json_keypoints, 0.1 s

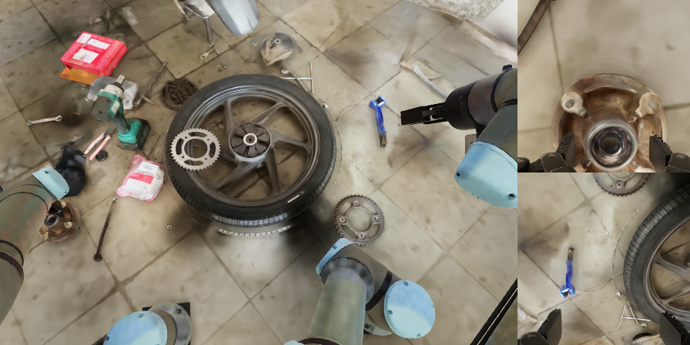R 372 -366 411, 45 1 -89, -2 100 0, 87. L 352 656 69, 0 0 -100, -40 91 0, 69. Camera 62 10 926, 40 -2 -92, -11 -99 -2
{"right": {"points": [317.7, -366.9, 517.7, 372.6, -419.7, 410.6, 371.0, -312.2, 410.7]}, "left": {"points": [351.7, 655.7, 189.2, 333.8, 696.4, 69.1, 370.0, 614.7, 69.3]}}

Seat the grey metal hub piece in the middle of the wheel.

{"left": {"points": [353.0, 654.7, 188.0, 342.2, 677.9, 68.2, 362.4, 632.3, 67.9]}}
